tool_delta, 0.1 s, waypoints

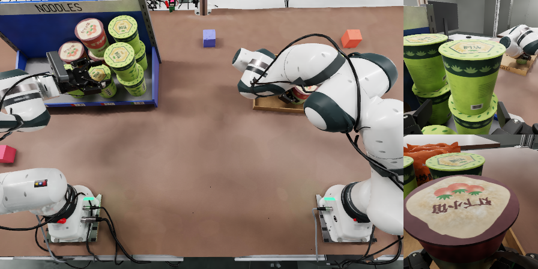R 423 994 562, 85 48 -20, -23 0 -97, 82. L -364 793 545, 83 29 47, 49 1 -87, 89. Camera 1034, -1 94 35, 100 1 0

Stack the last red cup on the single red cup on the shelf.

R535500481500500500459 L501499500500500500501
